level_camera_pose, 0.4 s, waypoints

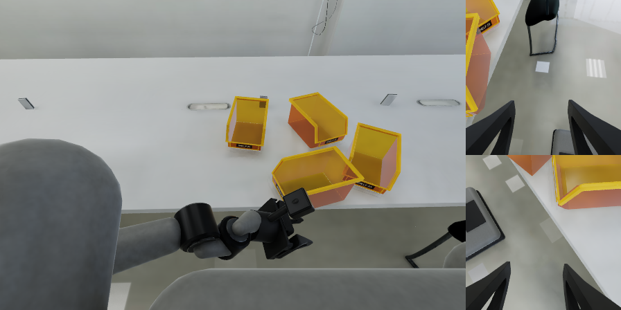R 591 465 324, -51 79 35, 57 0 82, 50. L 149 471 226, 86 50 14, 16 0 -99, 48. Base. Camera 671, 0 72 70, 100 0 0
R648616331449579535557500582050 L537618307586550514516500401048 B500500500

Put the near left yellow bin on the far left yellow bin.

R648616331449579535557500582051 L537618306586549514516500401050 B519497505
